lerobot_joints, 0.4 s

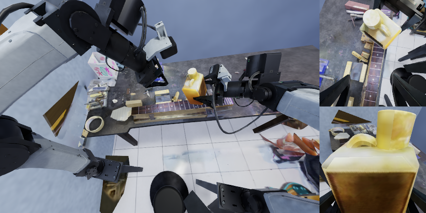R joints 13 89 61 -15 -56 -49, 344 -92 213, 22 90 -38, 97 -16 17, 81. L joints -33 94 104 -65 18 26, 312 49 304, 30 -55 -78, -90 -44 -3, 59. Camera 46 -13 564, 49 16 -86, 18 -98 -8
{"right_j1.pos": 12.7, "right_j2.pos": 89.3, "right_j3.pos": 60.8, "right_j4.pos": -14.8, "right_j5.pos": -55.9, "right_j6.pos": -48.7, "right_grip.pos": 83, "left_j1.pos": -32.6, "left_j2.pos": 93.9, "left_j3.pos": 104.1, "left_j4.pos": -64.9, "left_j5.pos": 17.8, "left_j6.pos": 25.8, "left_grip.pos": 61}

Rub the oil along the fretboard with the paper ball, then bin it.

{"right_j1.pos": 5.7, "right_j2.pos": 92.4, "right_j3.pos": 65.7, "right_j4.pos": -8.8, "right_j5.pos": -58.2, "right_j6.pos": -41.3, "right_grip.pos": 68, "left_j1.pos": -31.4, "left_j2.pos": 89.1, "left_j3.pos": 94.0, "left_j4.pos": -59.1, "left_j5.pos": 11.7, "left_j6.pos": 16.2, "left_grip.pos": 61}
